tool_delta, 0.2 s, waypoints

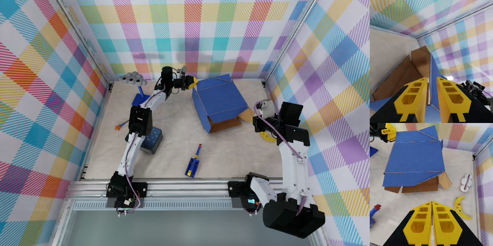R 322 625 388, -18 68 71, 97 0 25, 0. L 53 683 687, 98 7 16, 12 -93 -34, 17. Camera 850, -1 86 51, 100 2 0

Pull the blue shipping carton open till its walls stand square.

R500500500500500500500 L499496502501501499501
